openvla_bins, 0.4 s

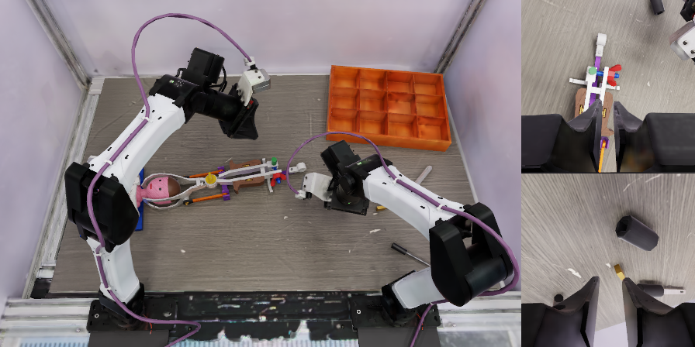R 244 77 979, 7 27 96, 19 -95 25, 24. L -16 -99 906, 78 17 61, 34 70 -63, 11. Camera 962, -2 -49 -87

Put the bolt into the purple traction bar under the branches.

160 144 120 117 143 142 68 147 113 102 122 152 119 31
